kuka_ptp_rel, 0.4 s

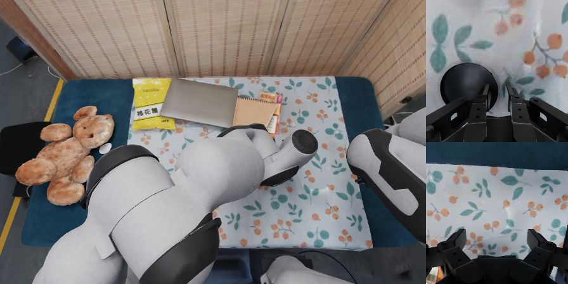R joints -15 -22 -15 -155 -8 134 19, 335 -436 202, 0 1 -100, -100 -5 0, 85. L joints -42 33 -12 -115 12 147 -109, 356 -233 26, 0 0 -100, 4 -100 0, 22. Camera 144 -13 896, 36 1 -93, 0 -100 -2

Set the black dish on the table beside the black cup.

R: GRIP(85.0)
L: PTP_REL {A1 0.59, A2 -3.80, A3 -0.89, A4 -0.63, A5 -1.26, A6 -3.05, A7 0.80}
L: GRIP(61.7)
